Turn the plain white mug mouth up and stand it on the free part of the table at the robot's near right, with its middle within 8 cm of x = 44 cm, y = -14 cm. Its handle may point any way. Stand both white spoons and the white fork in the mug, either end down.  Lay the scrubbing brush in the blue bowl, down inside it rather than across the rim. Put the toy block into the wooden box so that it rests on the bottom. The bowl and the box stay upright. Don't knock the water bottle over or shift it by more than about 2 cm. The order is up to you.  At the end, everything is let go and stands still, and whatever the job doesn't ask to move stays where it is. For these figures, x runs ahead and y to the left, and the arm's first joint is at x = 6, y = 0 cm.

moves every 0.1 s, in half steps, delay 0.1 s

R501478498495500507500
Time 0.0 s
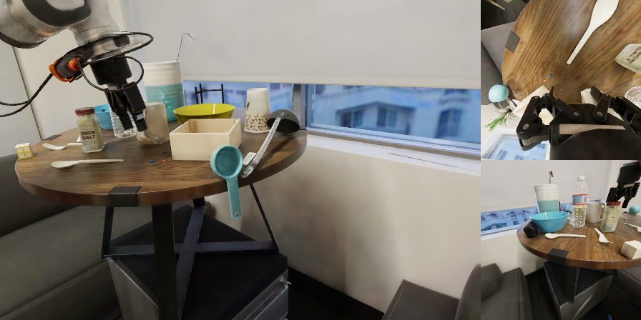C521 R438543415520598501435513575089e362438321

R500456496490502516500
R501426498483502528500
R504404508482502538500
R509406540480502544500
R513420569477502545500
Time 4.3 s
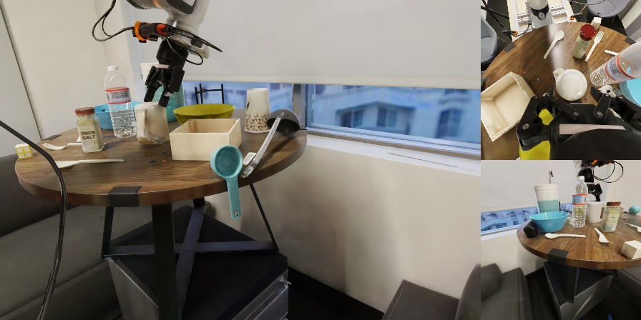C521 R439534443461585465434501575089e403463370

R486528480505498498500
R488524481505498498500
R489522483505498498500
R491516484505498498500
R492516486505498498500
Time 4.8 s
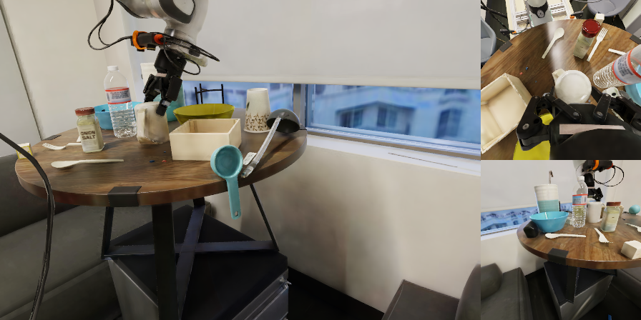C521 R438539442461585465434501576089e402461369

R493518489506498496500
R495520490506498496500
R495516490505498498500
R495510490505496498500
R497506490505496498500
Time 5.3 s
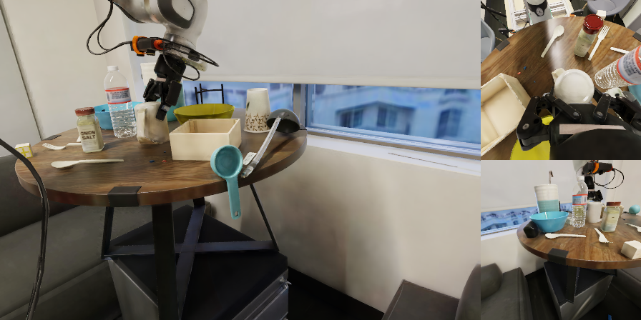C521 R437542442461585465435501576089e401460368

R496504492506496496500
R496504492506496496500
R496504492506496496460
R495502490505496498460
R494504487502496501460
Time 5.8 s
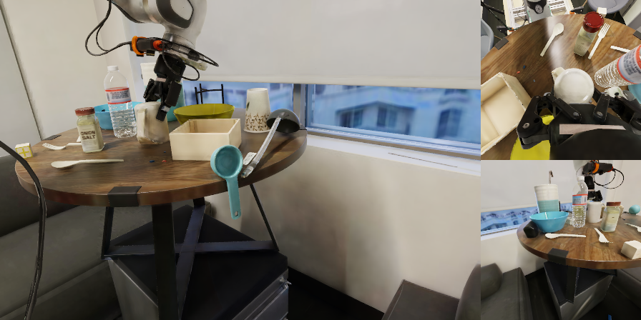C521 R438542442462586466435501576086e401460368

R494506487500498500460
R497506490499498502460
R500506496499498502460
R503506499
R504506500
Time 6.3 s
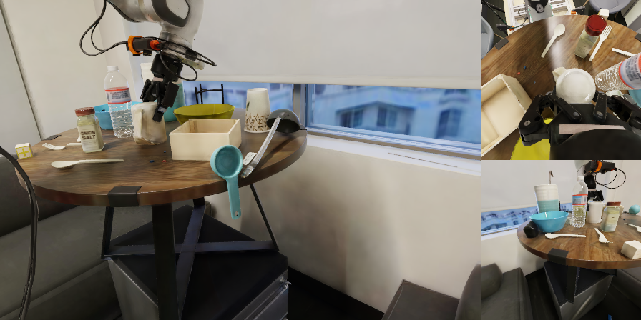C521 R436542441463587467434500575079e399457366

R504506500
R504506500
R504506500
R504506500
R504506500
R504506500
R504506501
R504506501
R504506500
R504506501
R504474501
R504444501
R506408489498510499490
R508372479500520500490
R507376464500534500490
R503394452500548500490
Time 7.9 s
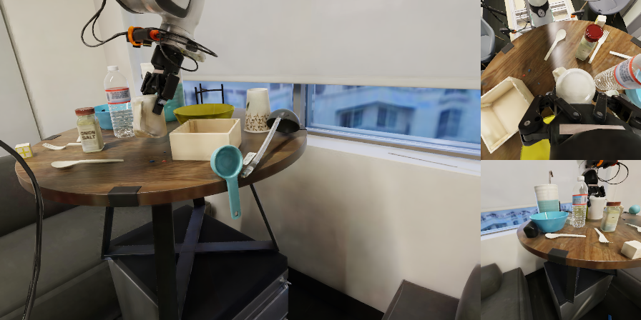C521 R438534439462587468436500577079e399456364

R500422442499556502490
R496448435497558501490
R493462433497560501490
R491470437498560499490
R490470441500560500490
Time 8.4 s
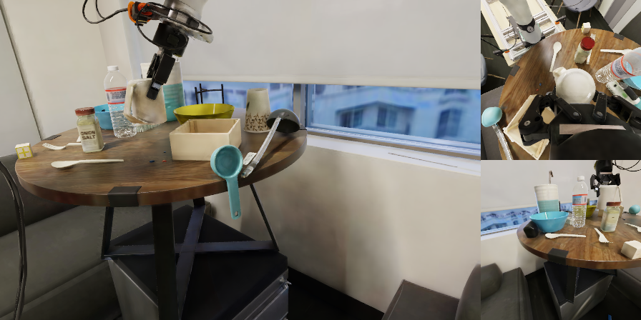C521 R442525428453586481462500593079e396449353

R490470441501560498490
R490472441501562498490
R490472441501562498490
R489474443501562498490
R491474443501562498490
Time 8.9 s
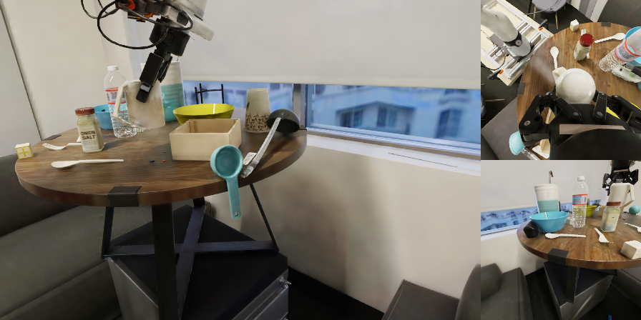C521 R444524415449586497496500600079e389443342

R492476446501562498490
R494476447501562498490
R495478449501560498490
R495480449501560498490
R496484452501562498490
